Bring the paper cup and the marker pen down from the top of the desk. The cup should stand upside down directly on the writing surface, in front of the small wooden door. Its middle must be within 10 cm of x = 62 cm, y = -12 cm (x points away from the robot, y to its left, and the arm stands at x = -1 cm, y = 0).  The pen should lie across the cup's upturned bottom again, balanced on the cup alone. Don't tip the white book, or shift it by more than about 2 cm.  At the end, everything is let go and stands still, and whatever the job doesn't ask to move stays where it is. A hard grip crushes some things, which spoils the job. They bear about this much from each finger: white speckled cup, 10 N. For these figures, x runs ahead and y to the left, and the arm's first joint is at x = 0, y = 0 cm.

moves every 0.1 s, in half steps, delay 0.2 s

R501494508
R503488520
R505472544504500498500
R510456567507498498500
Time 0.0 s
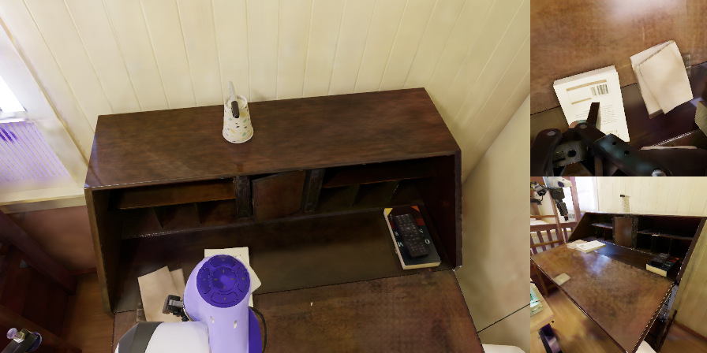C554 R468698305477596515403476505084e511593188

R518436600510498493500
R523422624513496492500
R528412645515494489500
R529408657518494489500
R529408663521494485500
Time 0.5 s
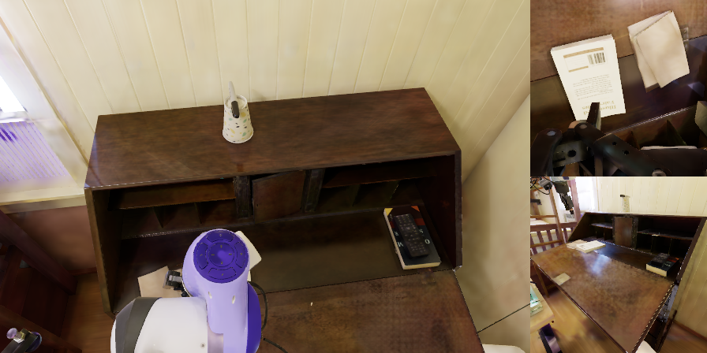C554 R469687320479595524402478503084e509592194

R529408667522492484500
R528410672523492485500
R527414676526492485500
R526420681526492485500
R527426683526492485500
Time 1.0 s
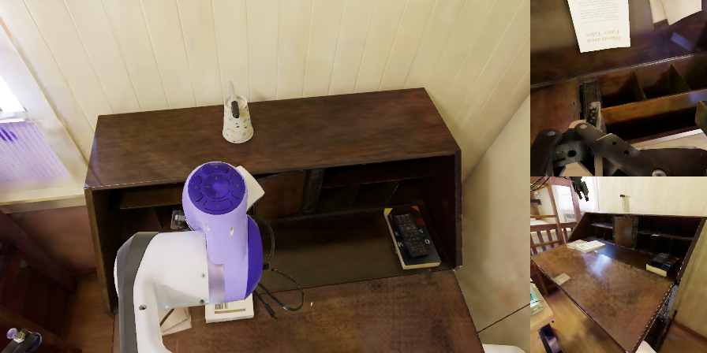C554 R474669348486592538401486497084e506590208

R528434689523492485500
R529440694523494485500
R531450698522494487500
R528458702519494487500
R528468699514494491500
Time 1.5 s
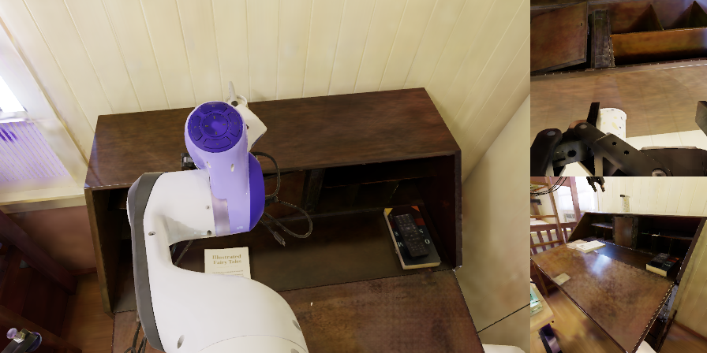C554 R479656381492585552400495492084e504593231

R527476696510496493500
R526484675506498495500
R522492653
R516494616
R512492588
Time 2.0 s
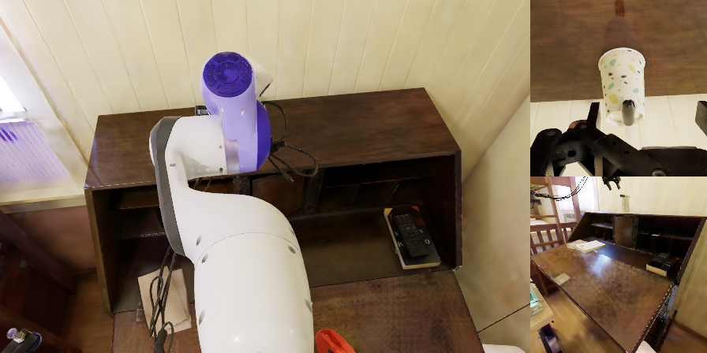C554 R483654410493582557400498491084e502602252

R509490556
R506488532
R505488516
R507490508
R506492505
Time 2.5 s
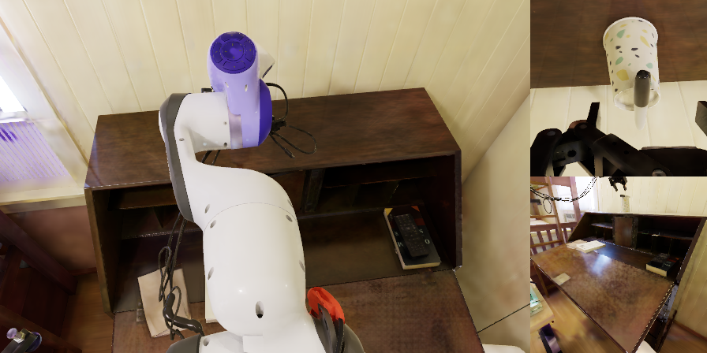C554 R483654419493581558400498491084e502608262

R508494503
R508496503
R505498504
R503500502
hold
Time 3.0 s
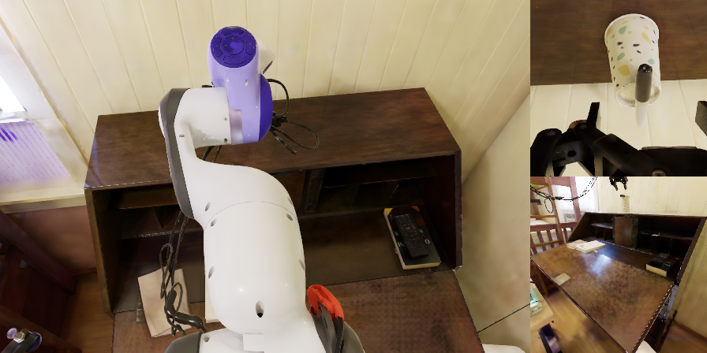C554 R484653419494582557401499490084e502609263

hold
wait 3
R499502504
R500504510
R499504512
R498506516
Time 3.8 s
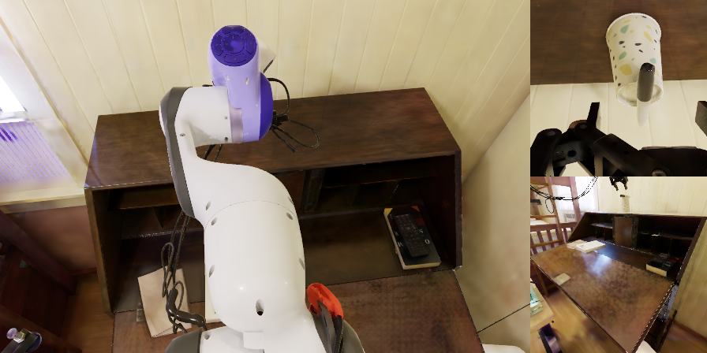C554 R484653419494582557401500490084e501609264

R499508519
R497506518
R497506518
R497506520
R497506518
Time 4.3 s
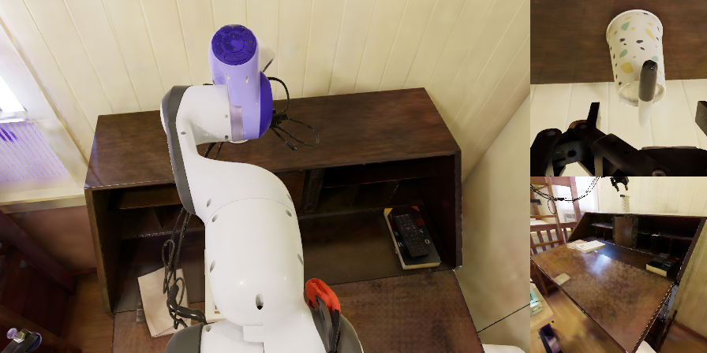C554 R484654422494582557401500490084e501612266

R497506518498498499500
R496508519
R497506518
R496508519
R496510519
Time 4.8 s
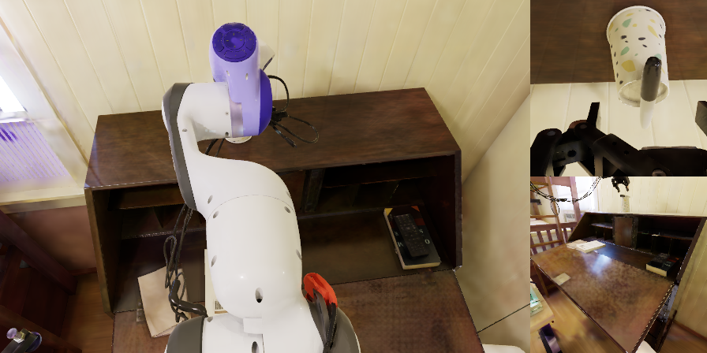C554 R484656425494583556401500489084e501614269

R495508516
R495508516
R495510516
R494508515
R494510515
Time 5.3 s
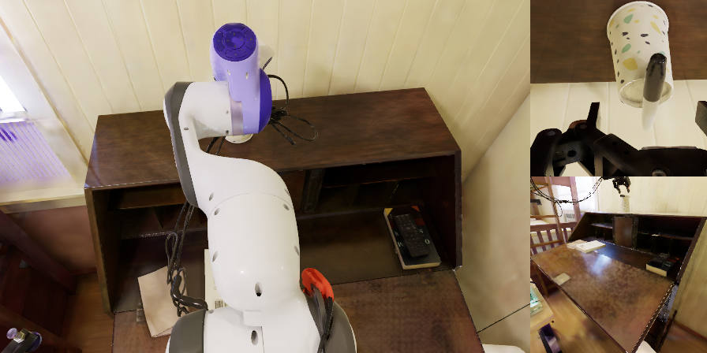C554 R484657427494583556401500489084e501617272

R494510515
R495510514
R495510514
R494512515
R493510512
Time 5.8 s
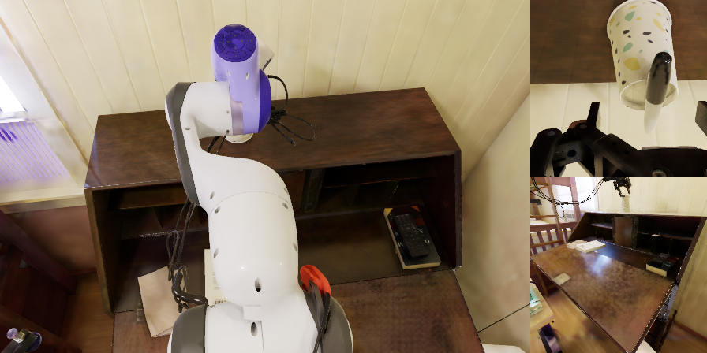C554 R484660429494583556401500489084e501620274

R493512512
R493514512
R495512511
R493512512
R493512512
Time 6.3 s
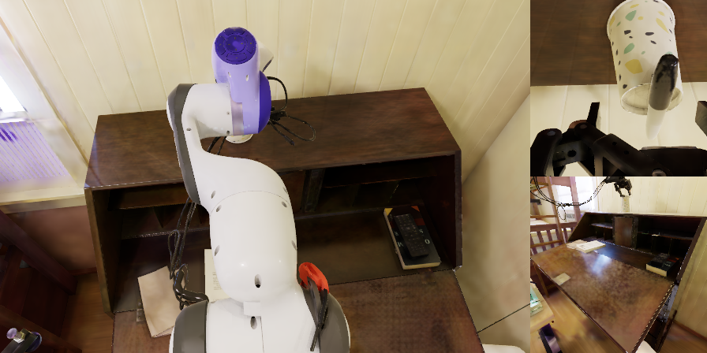C554 R484662431494583556401500489084e500622276

R493510510
R493512510503500500481
R492514511503500500481
R492512511503500500483
R492508511503500500493
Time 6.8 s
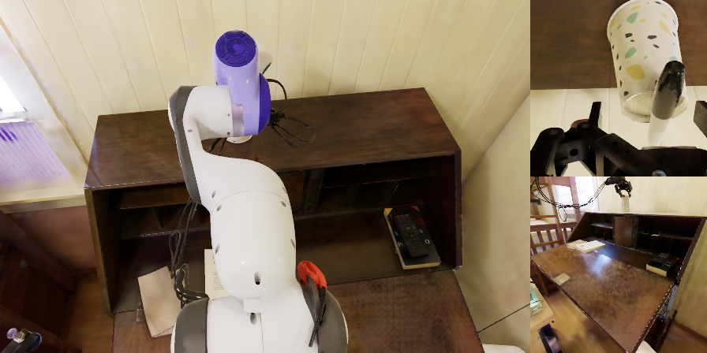C554 R484665432494583555401500489068e500624277

R493504510
R493504510
R494506508
R494508508
R492512507
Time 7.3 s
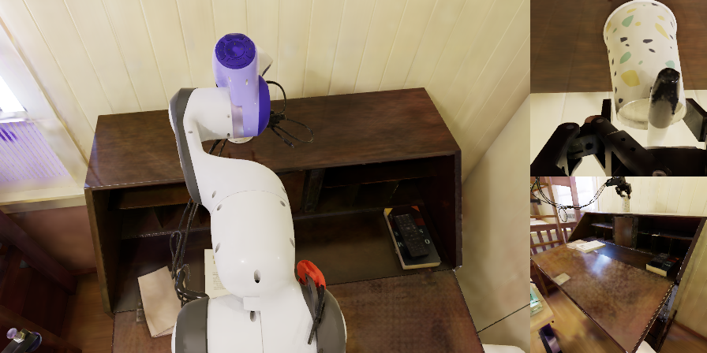C554 R484667432494583555401501489064e500624277

R494512508
R492514507
R494518505
R494522505
R494524505
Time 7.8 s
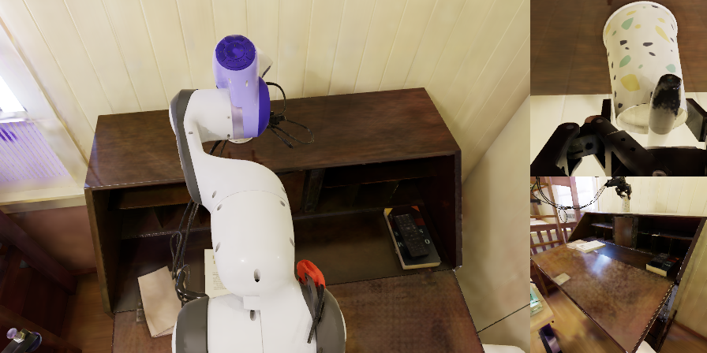C554 R484668432494583555401501489064e500625278

R495528504
R493532502
R494536501
R494540501
R494544498
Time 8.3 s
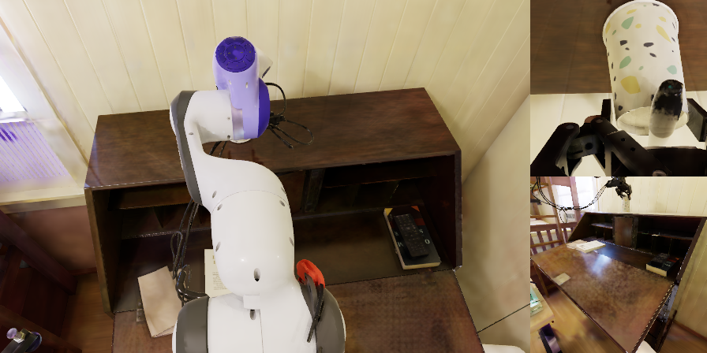C554 R483668433494583556401501489065e500625278

R494548498
R495552496
R495556496
R500500500
hold
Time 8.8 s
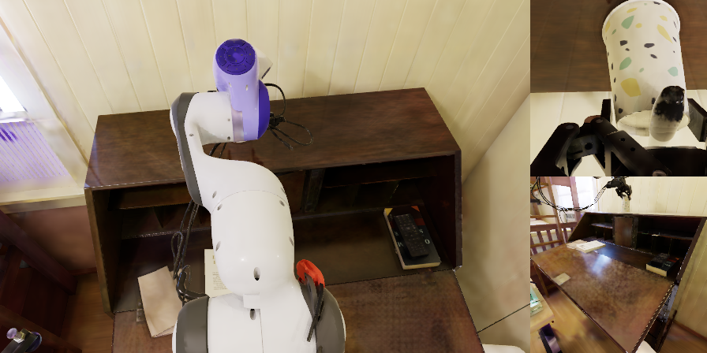C554 R483668434494582557401501489065e500625278

hold
hold
R498490503
R498480503
R498466499
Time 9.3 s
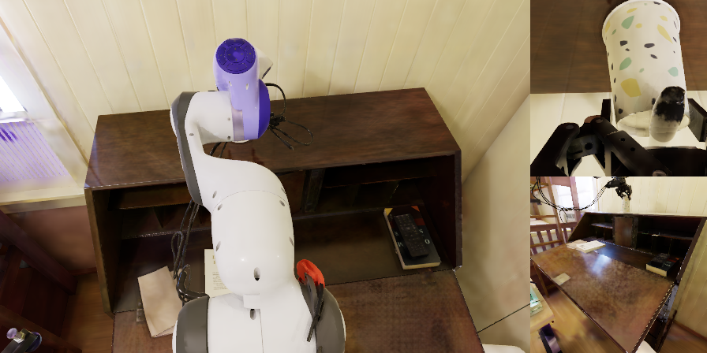C554 R484668433494583556401501489065e500625278

R498454493
R497454483
R499458474
R497470473
R498482476
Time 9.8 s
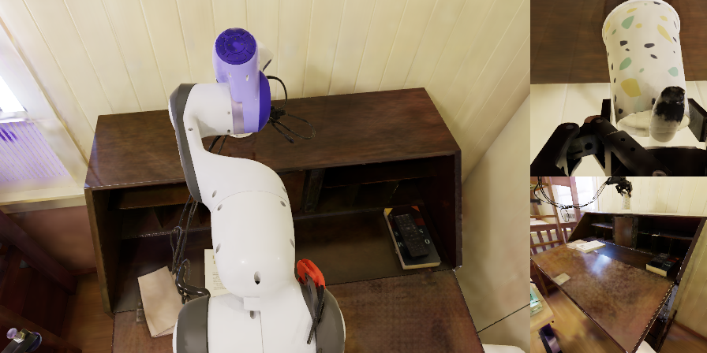C554 R484662433494582557401501489065e500625278

R497494478
R498500479
R497502480
R497500480
R497502480
R497508483
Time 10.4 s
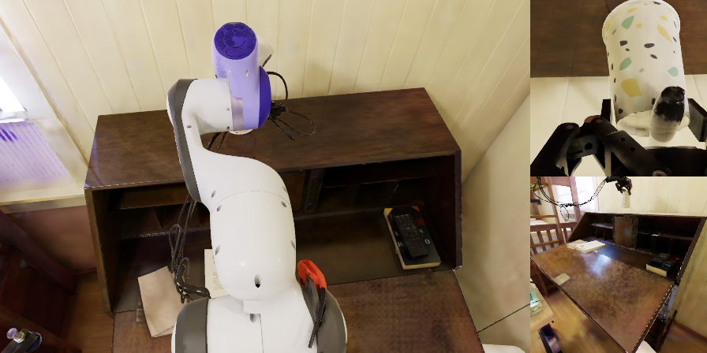C554 R484658432494582557401501489065e500623277

R499514487
R499516494
R498512499
R498506503
R497500508
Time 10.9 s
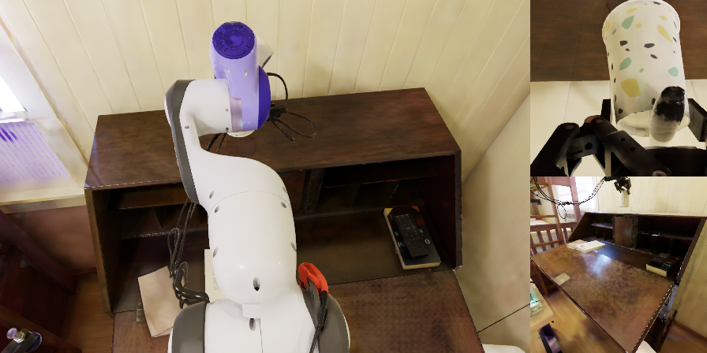C554 R484660429495583555401501489065e500621275

R498496506
R498496506
R499498504
R499498504
hold
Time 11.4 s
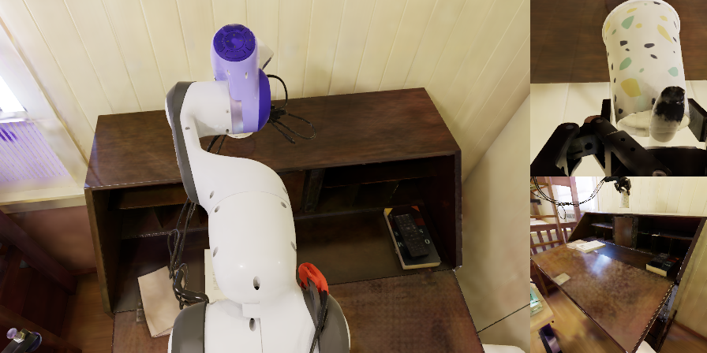C554 R484660430494583556401501489065e500621275

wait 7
R504500495503500500500
R509500487
R522502464
R533504438500498500500
R552504402497496500500
R566502372496494499500
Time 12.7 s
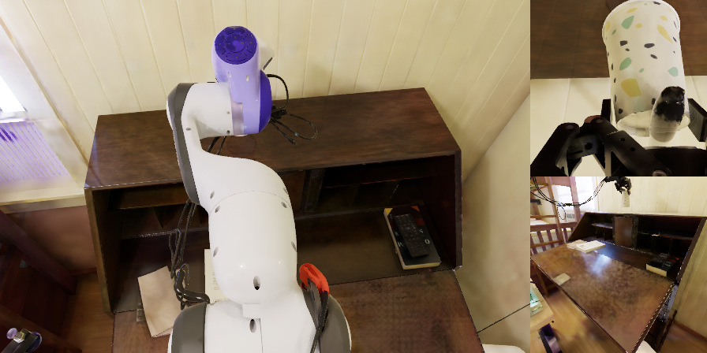C554 R485659430494581558401501489065e501617272

R577502344496494499500
R580504323496492499500
R576508308496490499500
R573510303497490500500
R567520304497490500500
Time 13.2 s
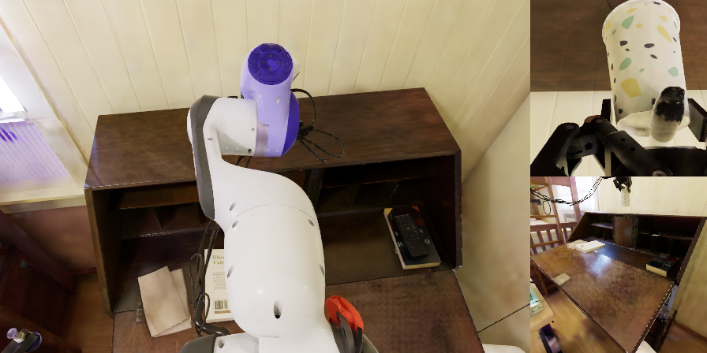C554 R501657412493581558401500487065e506604255

R565528307498490499500
R557562324498490499500
R550592341500490497500
R537626371500492497500
R528648397499494494500
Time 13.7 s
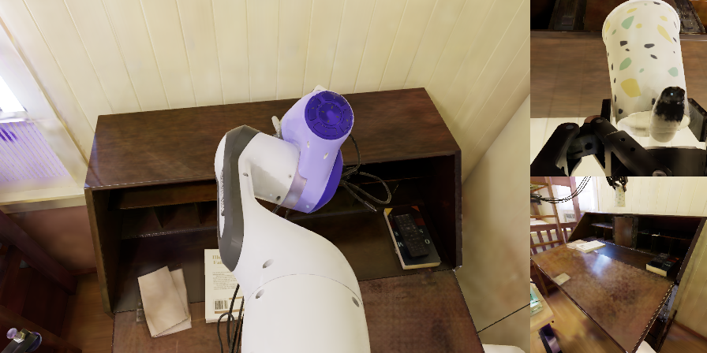C554 R516664383487581557402498481065e508593234

R514662426499496494500
R506664448499496494500
R496664468
R493666482
R493660492
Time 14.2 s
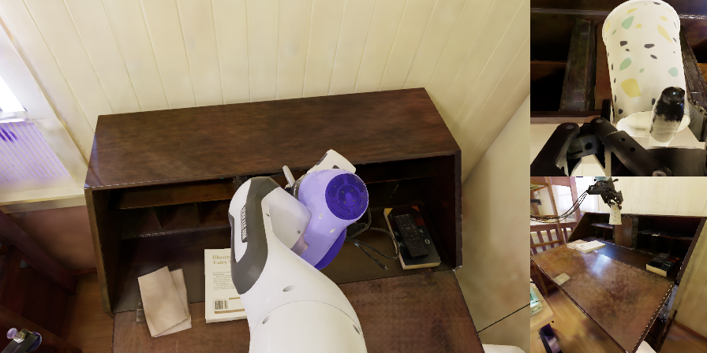C554 R520690372487581557402498480065e508593233

R494652498
R493628502
R491606508
R494572515
R497548518
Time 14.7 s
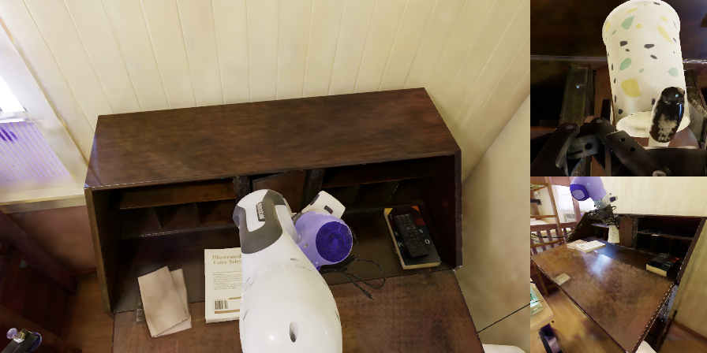C554 R520718369488582556402499480065e508598246

R497524518
R497508515
R495500514
R493496510
R494498508
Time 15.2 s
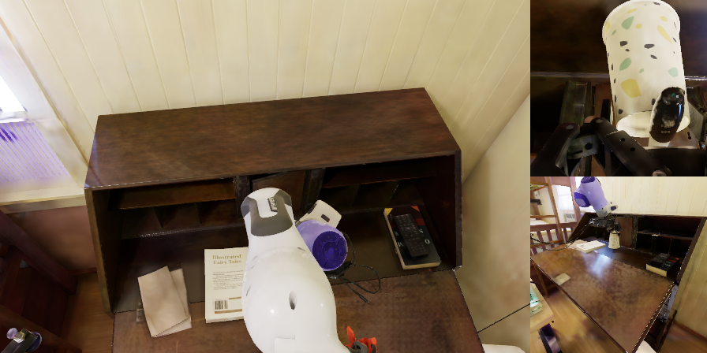C554 R520725370488582556402500480065e508601252

R494500505
R498502503
hold
hold
hold
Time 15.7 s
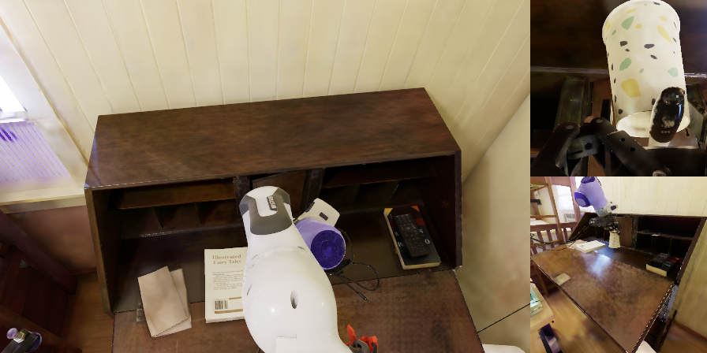C554 R519724371488582557402500479065e509601253

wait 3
R500504500
R502510501
R503512502
R505516504
R506518505
R505514504
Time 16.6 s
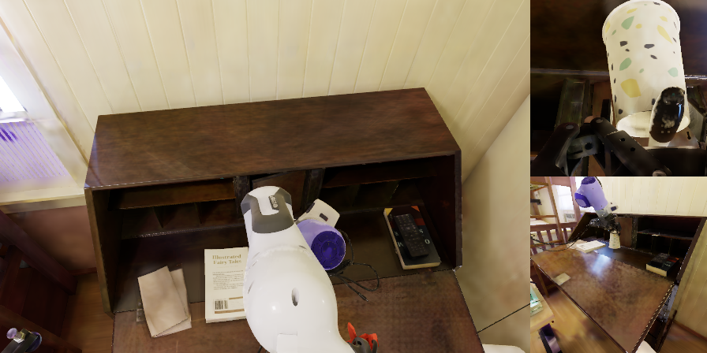C554 R520726371488582556402500479065e509602254

R505516504
R504516505
R504514505
R504514505
R502516504
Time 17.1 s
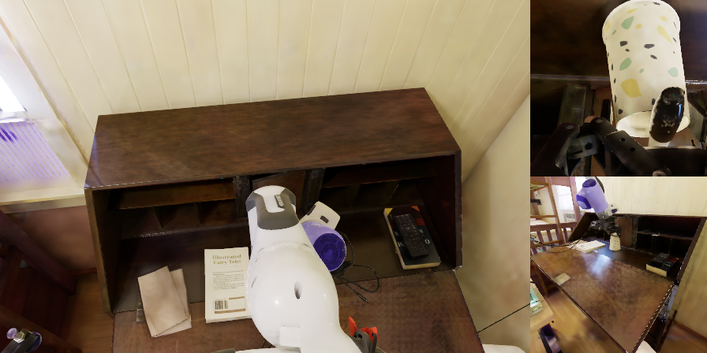C554 R520729371488582556402500479065e510603256

R502512504
R500512503
R500510503
R502510501
R502512501
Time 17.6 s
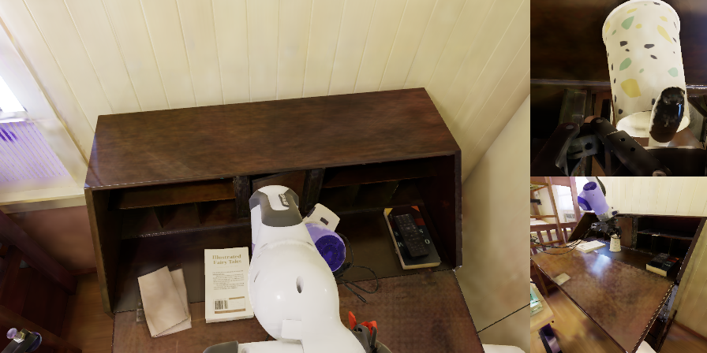C554 R520731371488582556402500479065e510605258

R503512502
R503512502
R502512504
R502516501
R500500500
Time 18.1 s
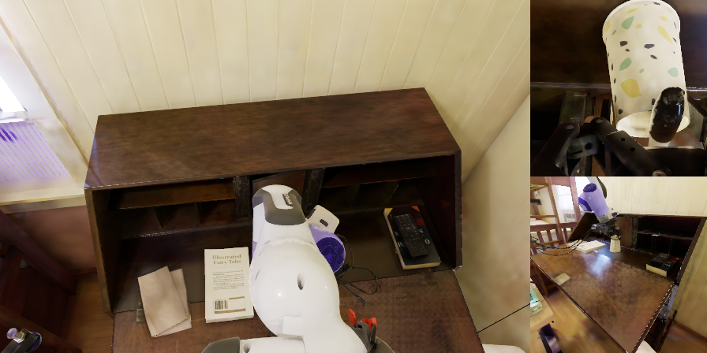C554 R520732371488581557402500479065e511605259

hold
hold
hold
R500500500500500500519
R500500500500500500519
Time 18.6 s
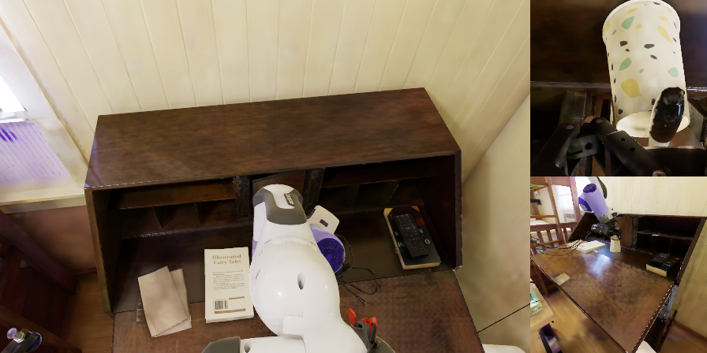C554 R520732372488581557402500479065e511605259

R500500500500502500517
R500500500500502500508
R501490496
R500480493
R503454480
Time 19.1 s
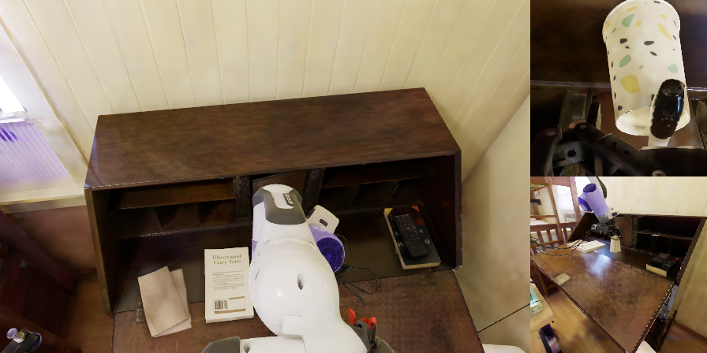C554 R520732372488581557402501479084e510604258

R505428466
R508398434
R513380405
R511386387
R505400378498496506500
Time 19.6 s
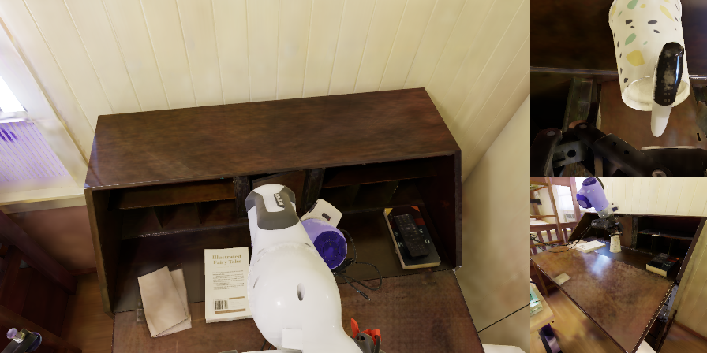C554 R524719369491581558402503481084e509600249

R498430387497496508500
R494454404497496508500
R490476429495496506500
R491492449495496506500
R492500464495496506500
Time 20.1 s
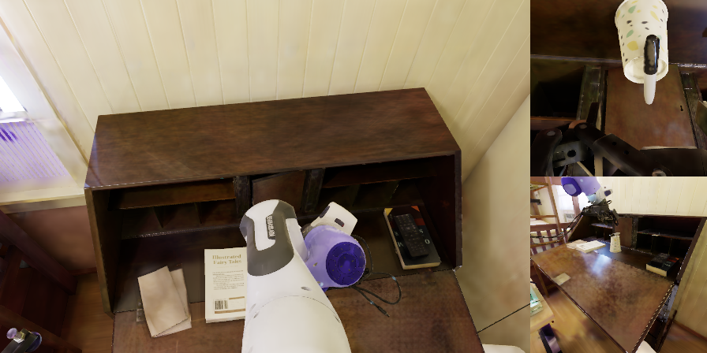C554 R525707357491580559402503480084e508593233

R494504471495496506500
R493502475495498506500
R495500476496498505500
R495498479
R495496484
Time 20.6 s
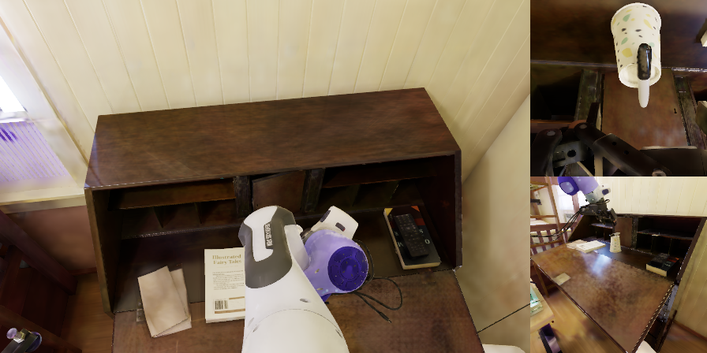C554 R525708355490581557402502480084e507592230

R494496491
R495496496
hold
hold
R499502504
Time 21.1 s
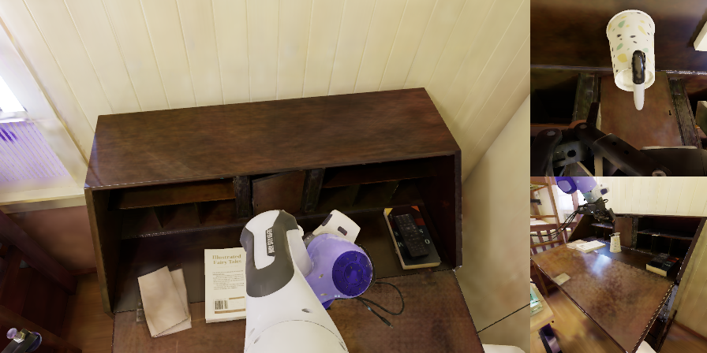C554 R524707353488581557402500479084e507591227

R499504504
R500504503
R502504504
R502504504
R502504504
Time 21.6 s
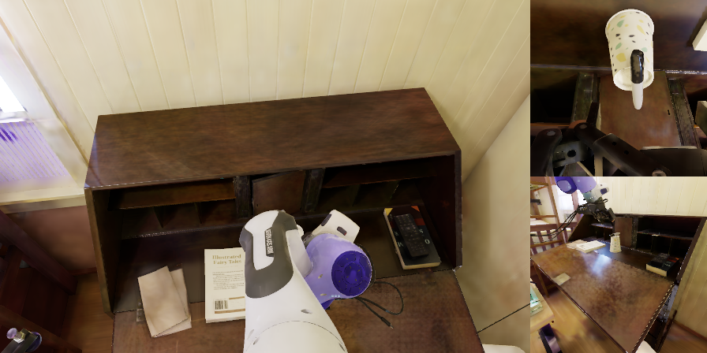C554 R524707353488581557402500479084e507591227

R502504504
R502502504
R502502504
R502500504
R502500504
R502498504
R502498504
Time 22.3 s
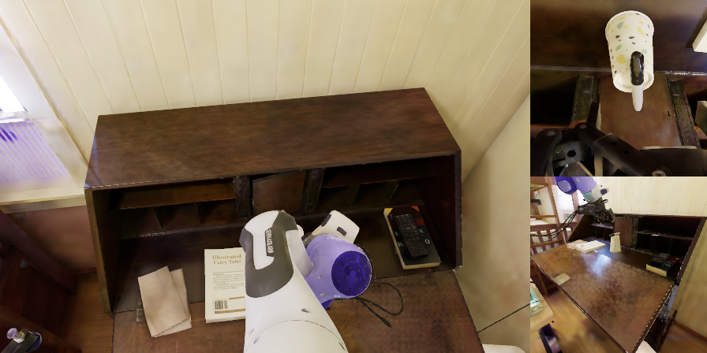C554 R524707353488582557402500479084e507591228

R502498504
R501498506
R502498504
R502498504
hold
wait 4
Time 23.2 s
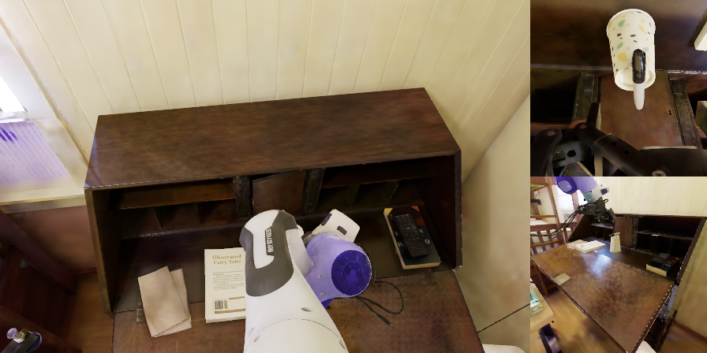C554 R524707353488581557402501479084e507591228

hold
hold
hold
hold
hold
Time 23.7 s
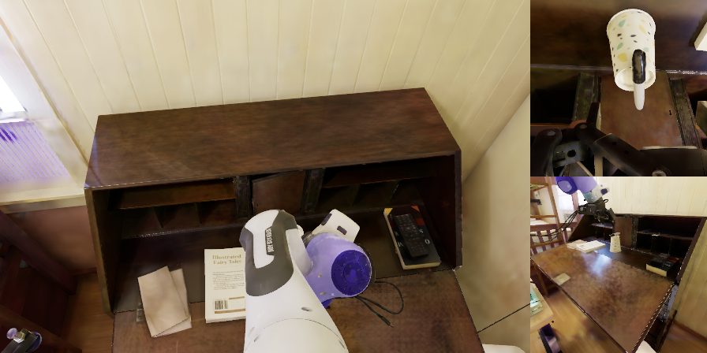C554 R524707353488581557402501479084e507592228

done
